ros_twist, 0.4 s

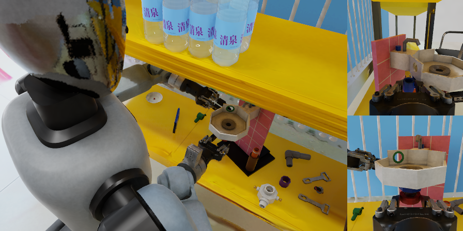R 459 24 186, 94 24 -22, 25 -97 0, 44. L 523 86 232, 33 -91 -26, -94 -34 0, 25. Camera -61 -361 924, 42 56 -71, 80 -60 0

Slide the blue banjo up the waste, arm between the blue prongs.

right_twist: {linear: {x: -0.001, y: -0.001, z: 0.017}, angular: {x: 0.00, y: 0.00, z: 0.00}}
right_gripper: {position: 0.033}
left_twist: {linear: {x: 0.000, y: 0.000, z: 0.000}, angular: {x: 0.00, y: 0.00, z: 0.00}}
left_gripper: {position: 0.015}
